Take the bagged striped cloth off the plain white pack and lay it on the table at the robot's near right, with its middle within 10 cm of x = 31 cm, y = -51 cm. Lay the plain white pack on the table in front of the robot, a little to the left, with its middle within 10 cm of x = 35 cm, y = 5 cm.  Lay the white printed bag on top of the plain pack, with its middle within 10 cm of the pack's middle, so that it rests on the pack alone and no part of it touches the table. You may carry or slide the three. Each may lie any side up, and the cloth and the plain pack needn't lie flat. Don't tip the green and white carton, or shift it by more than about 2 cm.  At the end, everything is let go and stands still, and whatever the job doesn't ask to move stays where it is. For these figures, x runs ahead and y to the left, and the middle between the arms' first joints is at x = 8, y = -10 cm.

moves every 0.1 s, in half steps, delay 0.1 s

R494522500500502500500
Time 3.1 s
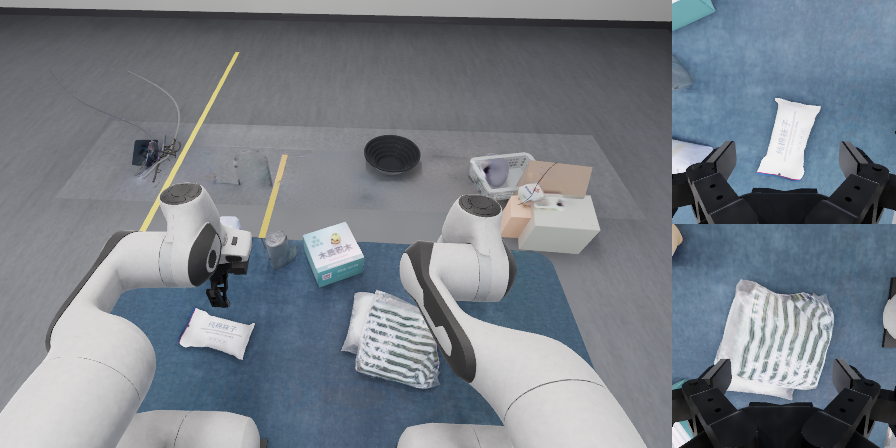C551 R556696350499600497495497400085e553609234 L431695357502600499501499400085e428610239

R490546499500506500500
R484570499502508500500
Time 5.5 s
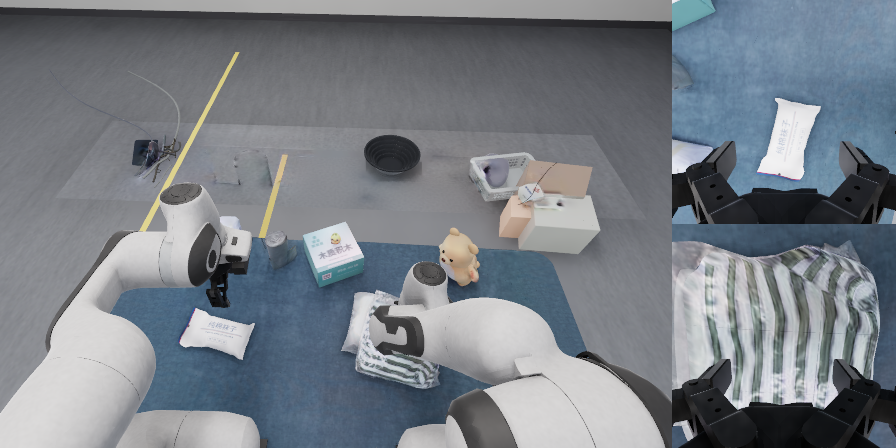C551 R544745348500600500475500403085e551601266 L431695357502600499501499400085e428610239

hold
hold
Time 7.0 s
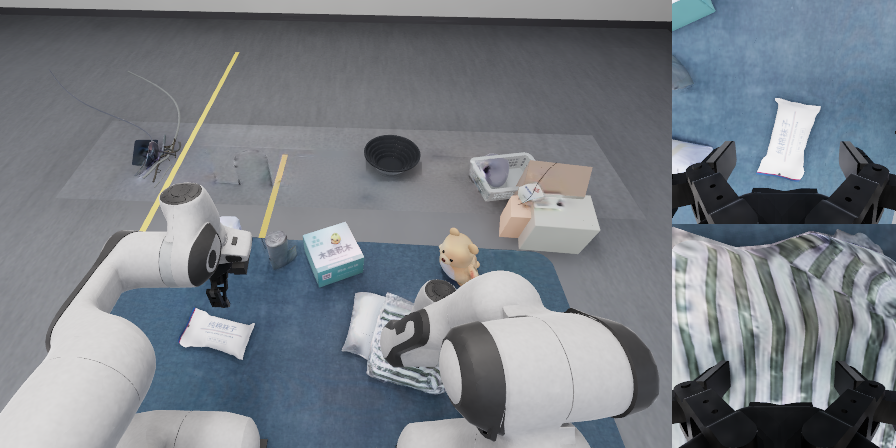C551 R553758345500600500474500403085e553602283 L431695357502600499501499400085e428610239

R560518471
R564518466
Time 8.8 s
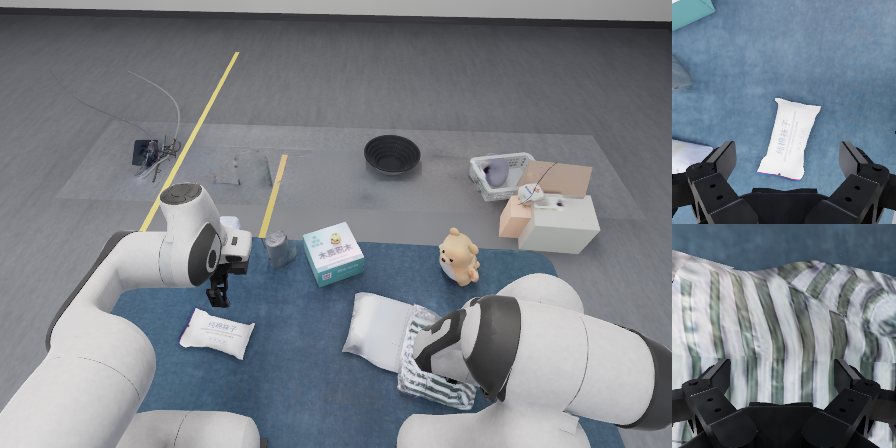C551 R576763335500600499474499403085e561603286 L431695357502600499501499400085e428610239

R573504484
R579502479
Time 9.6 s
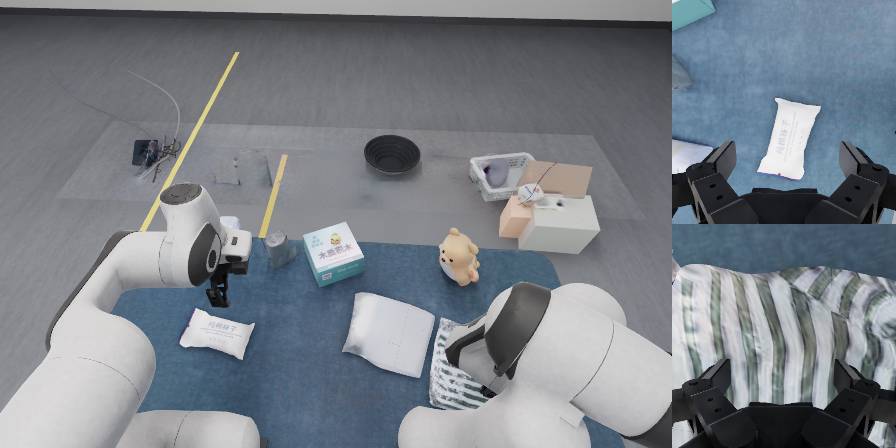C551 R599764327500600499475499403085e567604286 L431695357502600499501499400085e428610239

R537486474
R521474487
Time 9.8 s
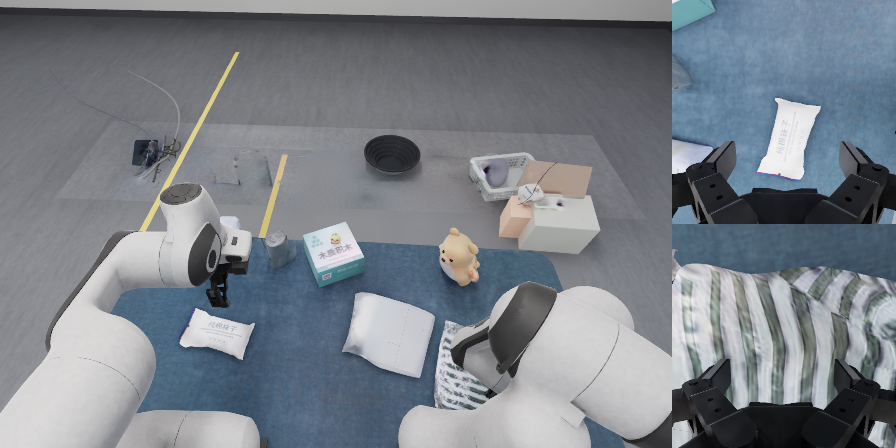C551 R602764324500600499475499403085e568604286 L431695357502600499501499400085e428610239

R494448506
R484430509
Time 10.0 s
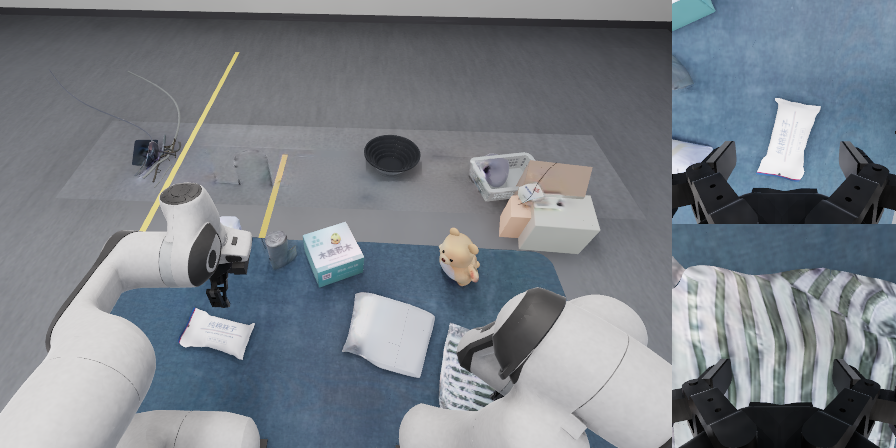C551 R605761323500600499475499403085e567603280 L431695357502600499501499400085e428610239

R478436509
R473452514
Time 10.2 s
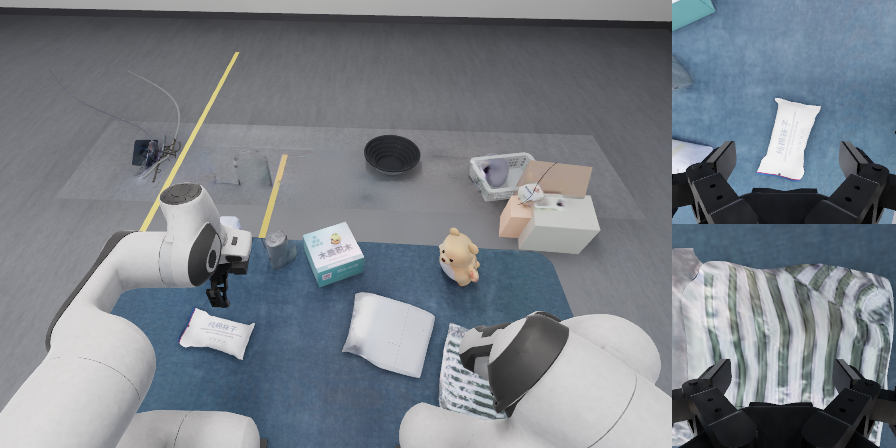C551 R603756324500600499475499403085e563602272 L431695357502600499501499400085e428610239

R482482509
R494492504
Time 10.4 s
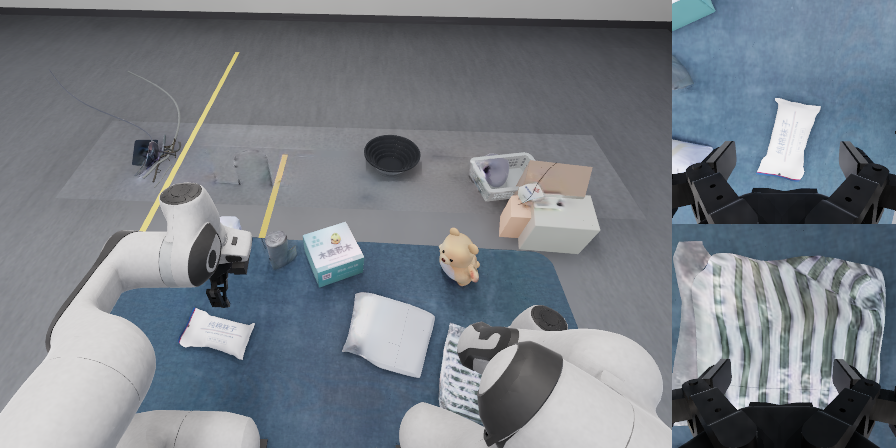C551 R600751325500600499475499403085e558601264 L431695357502600499501499400085e428610239

R504498498
hold
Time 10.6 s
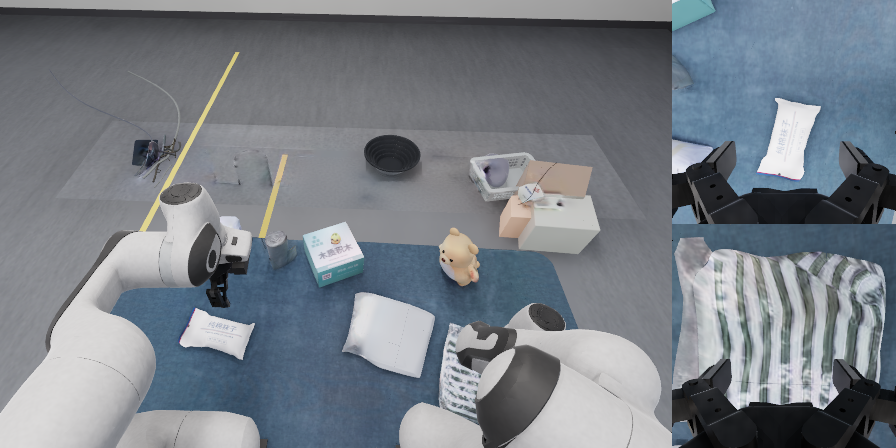C551 R600750325500600499475499403085e558601264 L431695357502600499501499400085e428610239

hold
hold
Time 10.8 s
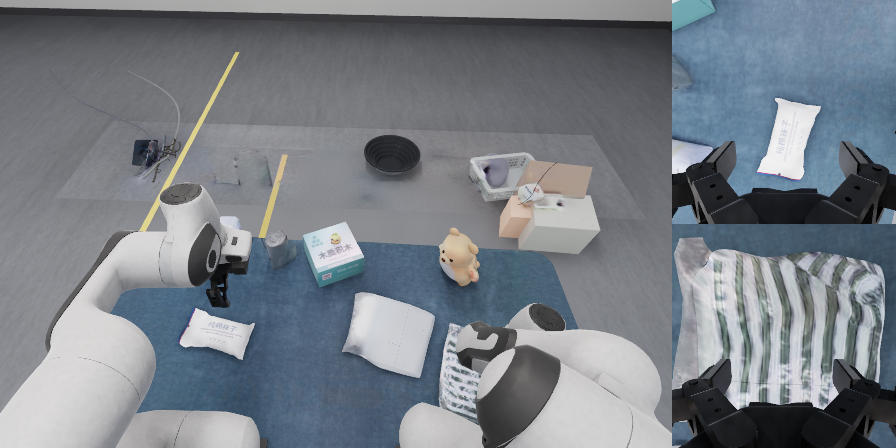C551 R600750325500600499475499403085e558601264 L431695357502600499501499400085e428610239

hold
hold
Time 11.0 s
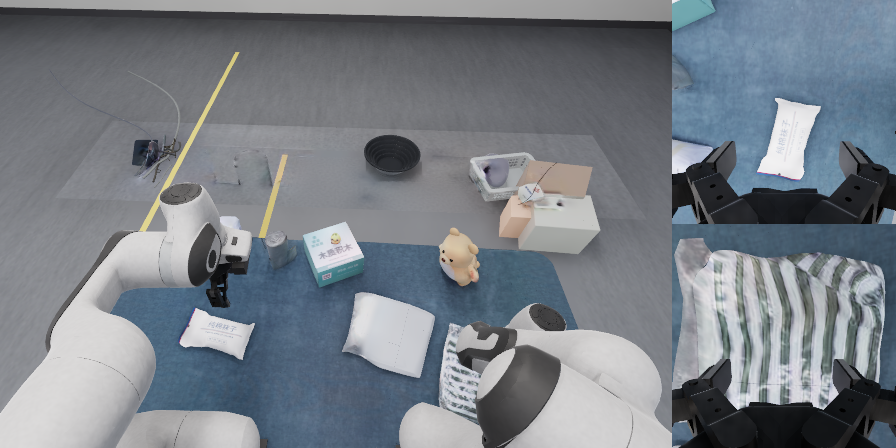C551 R600750325500600499475499403085e558601264 L431695357502600499501499400085e428610239

hold
hold
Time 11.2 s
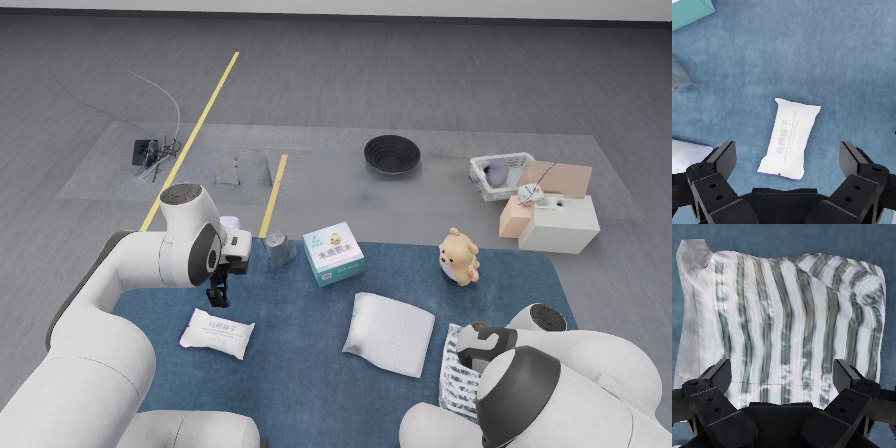C551 R600750325500600499475499403085e558601264 L431695357502600499501499400085e428610239

hold
R475500513 L490522501500504500500
R447502527500502500500 L478546499500506500500
R428502538 L468564500500508500500
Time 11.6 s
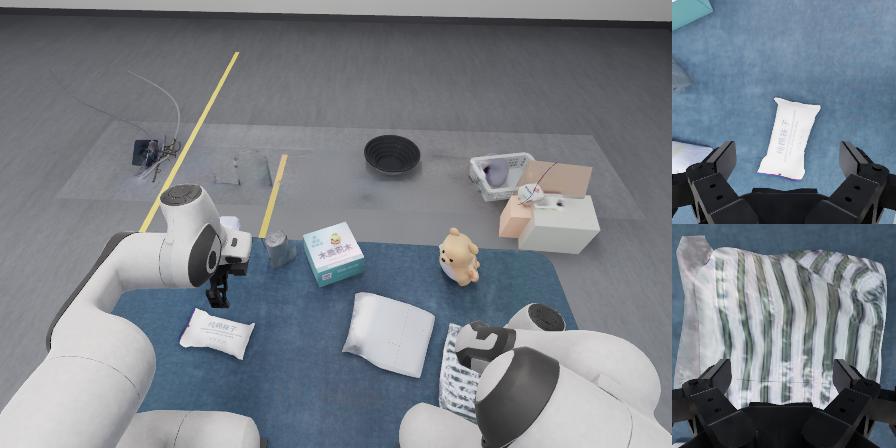C551 R597750327500600500475499403085e558601263 L430697356502600499500499400085e428610239

R430502536500504500500 L468564502502508502500
R438502534 L472558504502508502500
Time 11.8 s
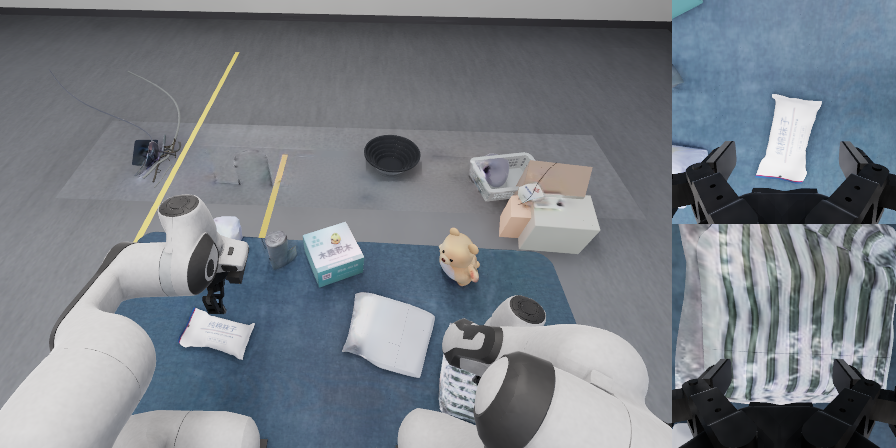C551 R590751331499600499474499403085e558601264 L426704356502600499497499400085e428609241

R459500522 L480538503
R457500522502504498500e518502503 L478540501500506500500
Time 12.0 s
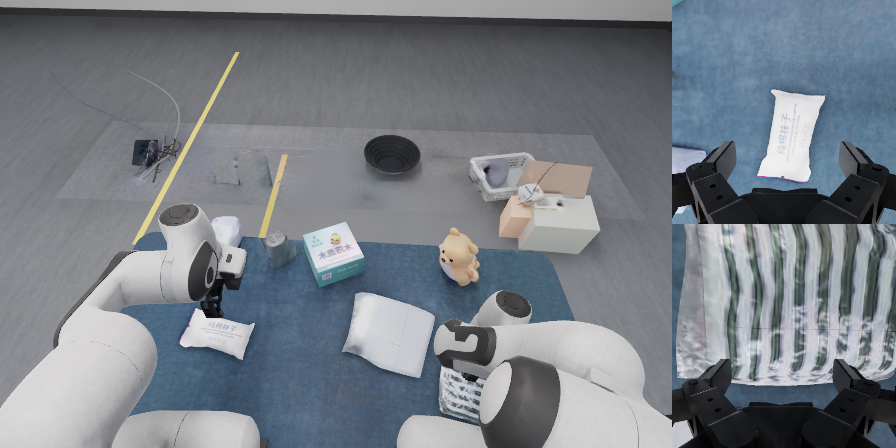C551 R585751333499600499473499404085e559601264 L425708356501600500494500400085e428608242

R453502527e515500511 L474546503500508500500
R432502536 L470564500500508500500
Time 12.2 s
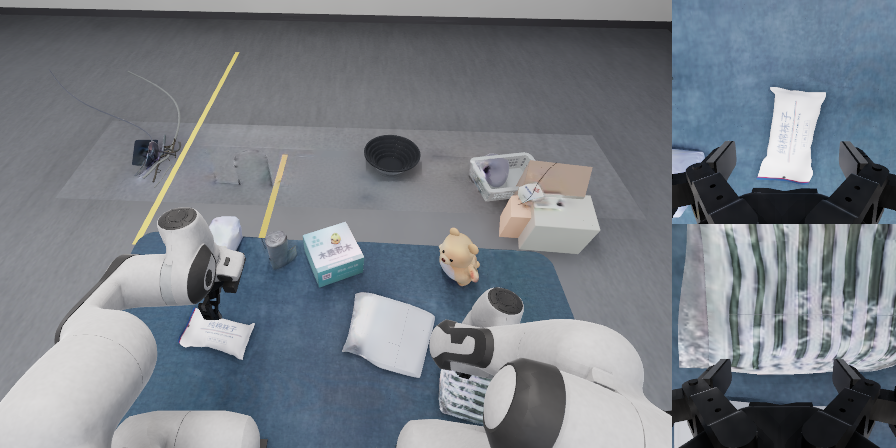C551 R580751336500600500472500404085e561601264 L422713356501600499492499400085e428607245

R455504527500502500500 L478546503
R459504524 L480538503502506502500
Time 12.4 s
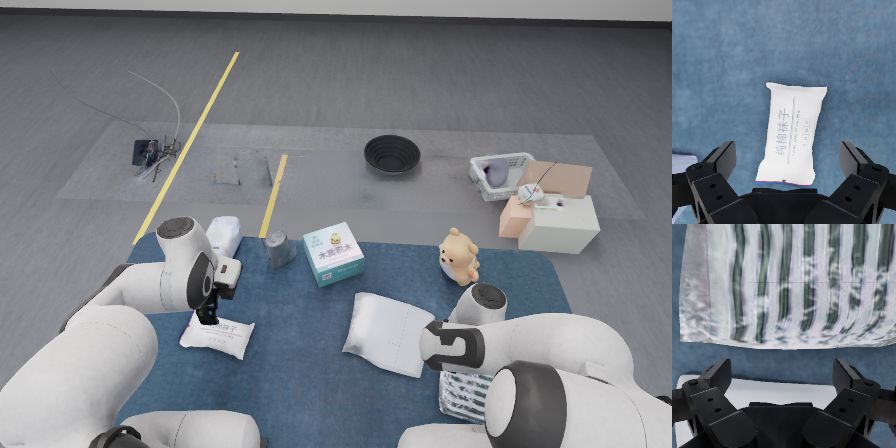C551 R573751339500600500472500404085e561601265 L419719356501600499489499401085e427606249

R452504529500504500500 L476544501502508502500
R428502538 L466566500500508500500
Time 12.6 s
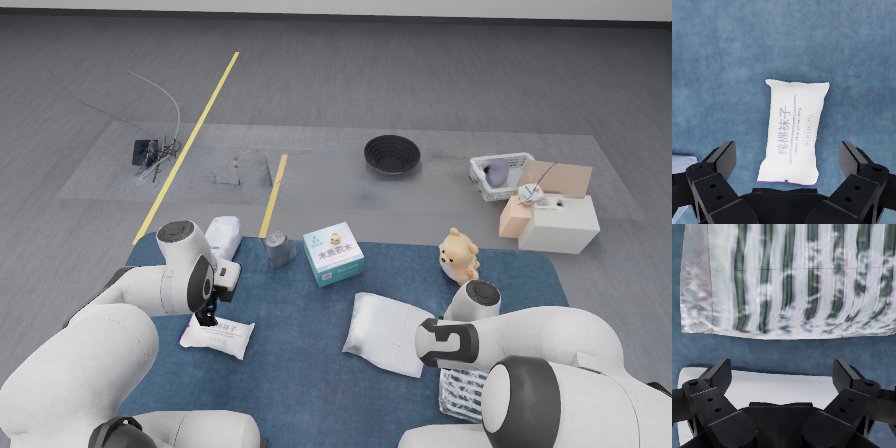C551 R570751341499600500471500404085e561601268 L418722356501600500487500401085e427605251

R453504527 L476546501
R459504526498504500500 L480536503500506500500
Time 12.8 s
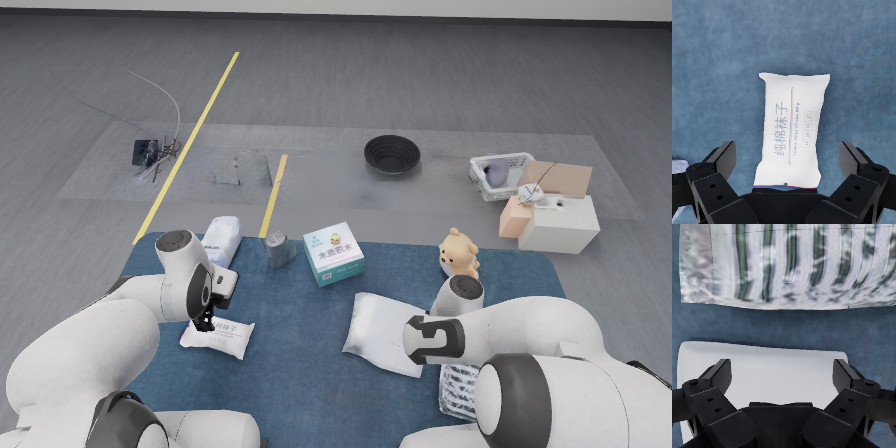C551 R563751345500600500470500405085e560601271 L415729356501600499484499401085e427604256

R451504527 L478540501502508502500
R428504538500502498500 L470562500502508502500
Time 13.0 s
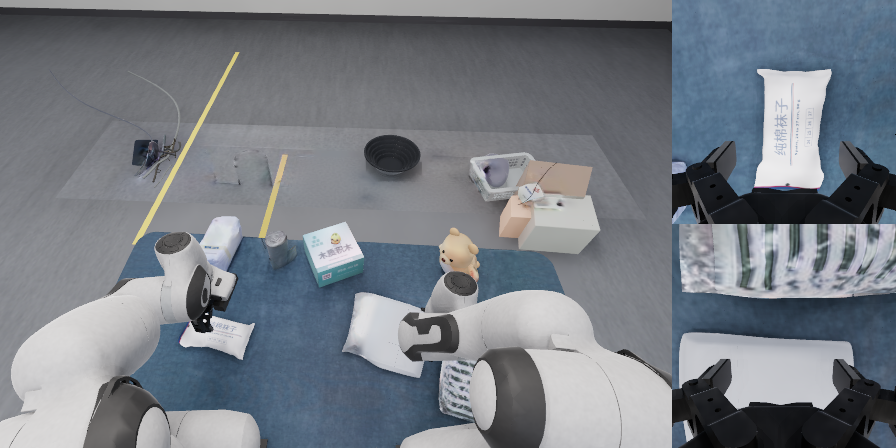C551 R561751346499600500469500405085e559601272 L414731356501600499483500402085e426604258

R451504525 L478546501502506502500
R461504522500504500500 L486526503
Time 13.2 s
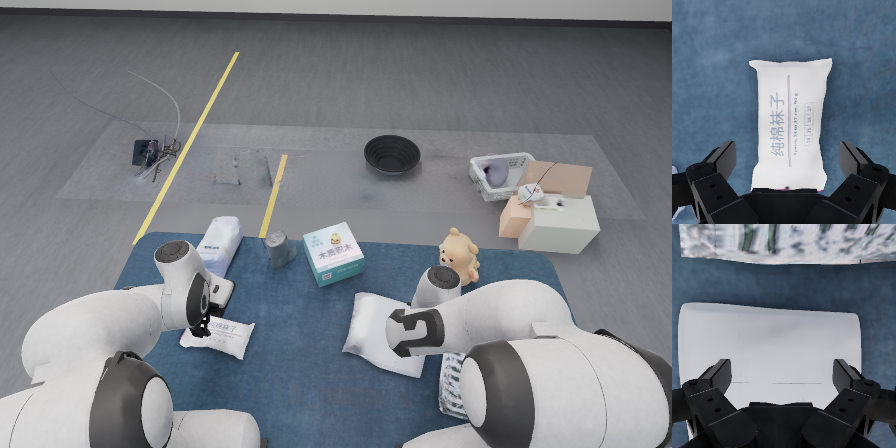C551 R553751350500600500469500405085e557601276 L411737356500600500480500402085e426603264

R459502524 L490514503500504500500
R446504529 L488520501
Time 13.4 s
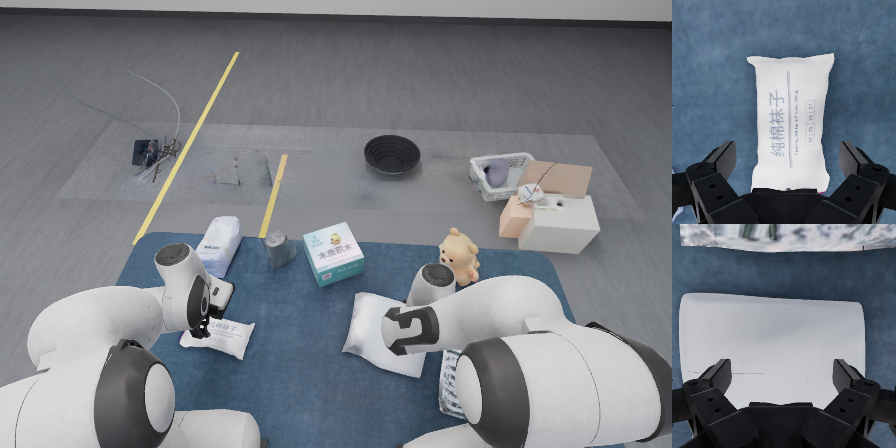C551 R549751352500600500467500406085e556602278 L409740356500600500478500402085e425602268

R457506522498502498500 L488520501
R475504515 L492512502
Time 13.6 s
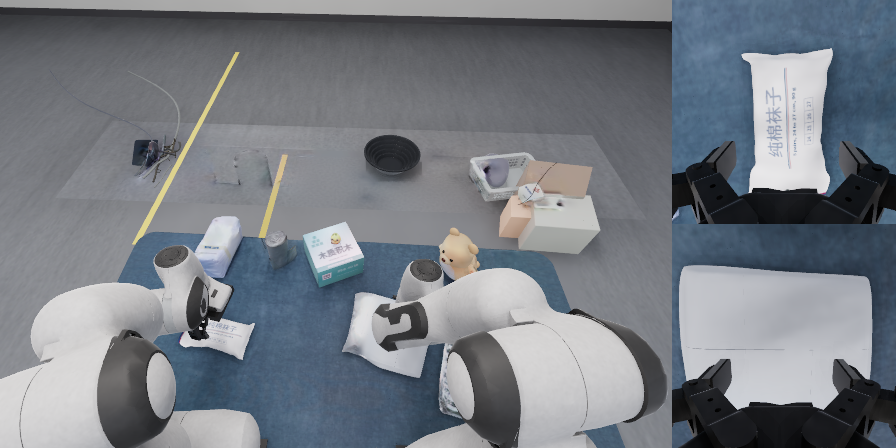C551 R544752355500600500467500406085e554602281 L408742356500600500477500403085e425602270

R479500513 L496506502
R477502511 L498502502
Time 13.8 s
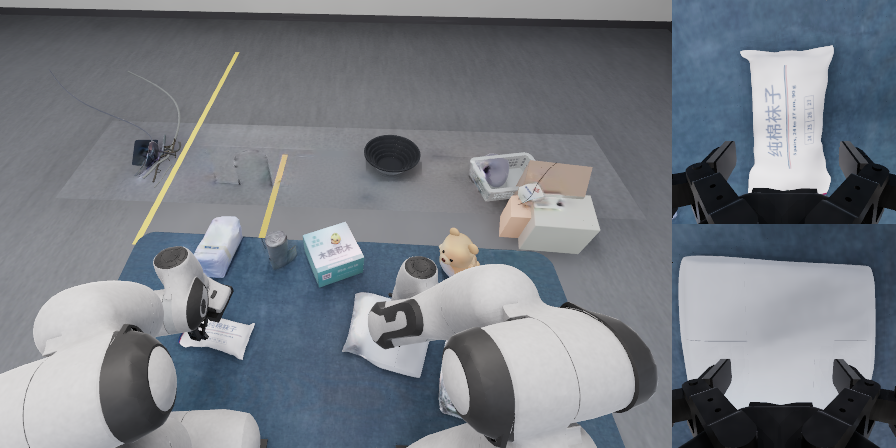C551 R542752356500600500466500406085e553602283 L408743356500600500477500403085e425602272

R480504507500502500500
R484504509
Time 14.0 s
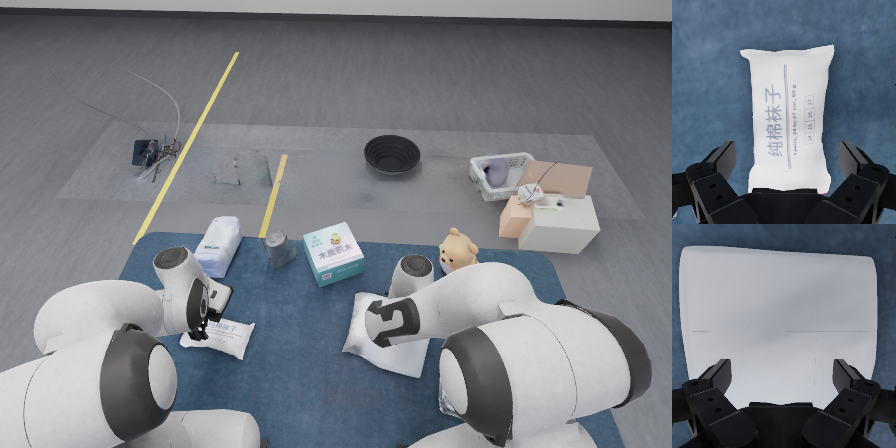C551 R540752357500600500467500406085e553602283 L408743356500600500477500403085e425602272

R484502509
R484502509
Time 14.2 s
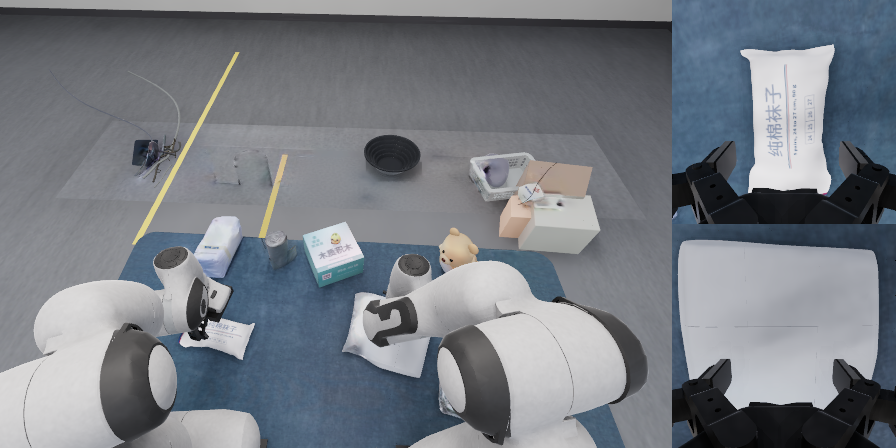C551 R538752358500600500466500406085e552603284 L408743356500600500477500403085e425602272

R482504507
R490504505
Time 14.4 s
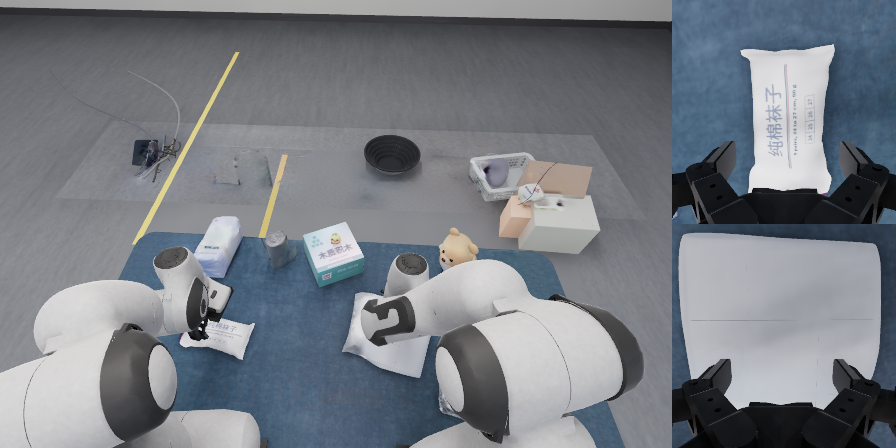C551 R537752358500600500466500406085e552603285 L408743356500600500477500403085e425602272

R494502502
hold
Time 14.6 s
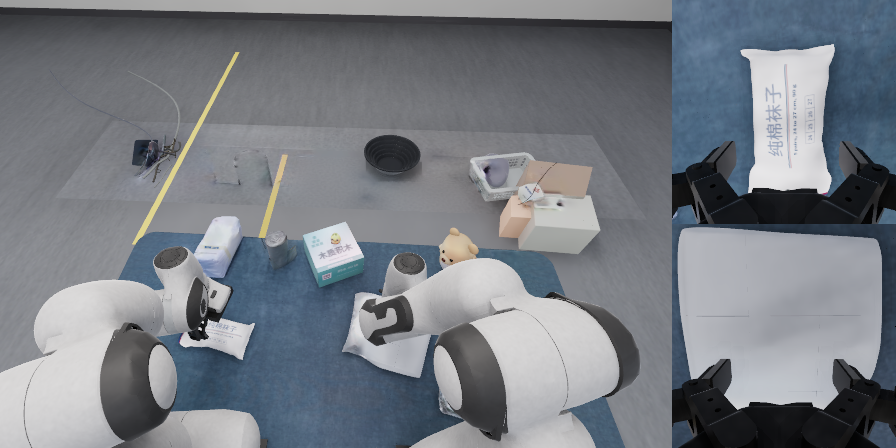C551 R536752359500600500466500406085e551603286 L407743356500600500477500403085e425602272

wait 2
R498526500 L502526500500502500500
R498550500 L504552498
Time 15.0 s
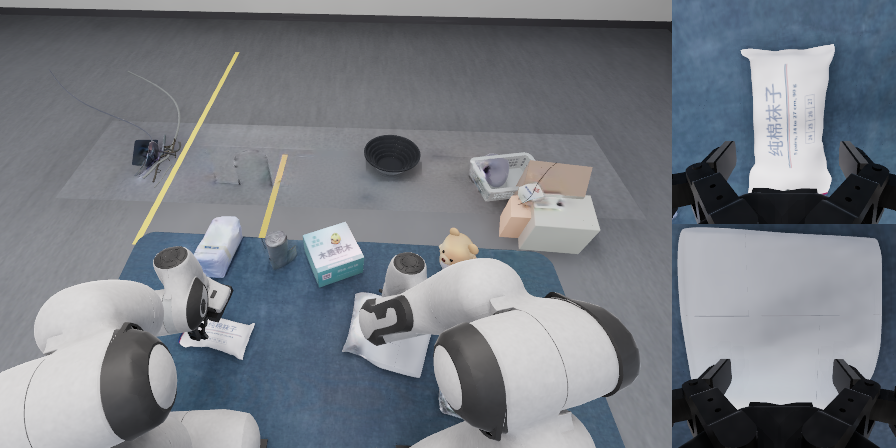C551 R536752359500600500466500406085e551603287 L407744356500600500477500403085e425602273

R498560502 L506576498
R498548504 L506574502
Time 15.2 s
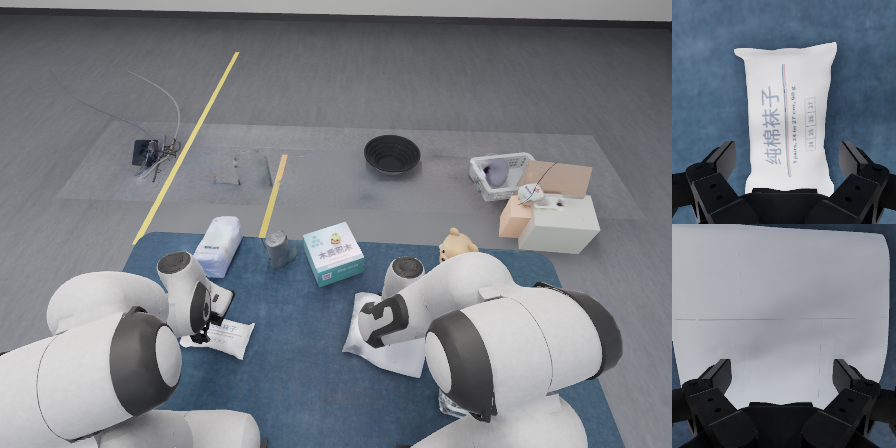C551 R536758358500600499466499406085e549605292 L408750356500600500476500403085e424603280

R498526504 L504554504
R492520500 L502542502
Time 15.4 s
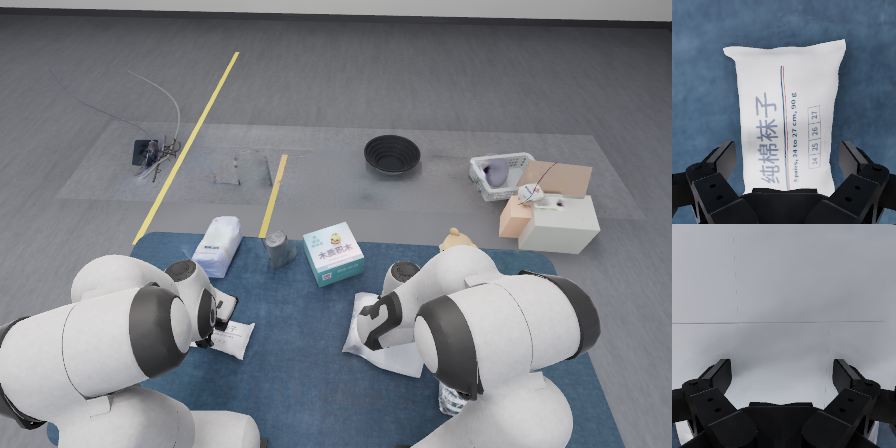C551 R536762359500600499466499406085e548606297 L408757355500600500476500403085e424604290

R486520499 L500536502
R457514490 L500536500
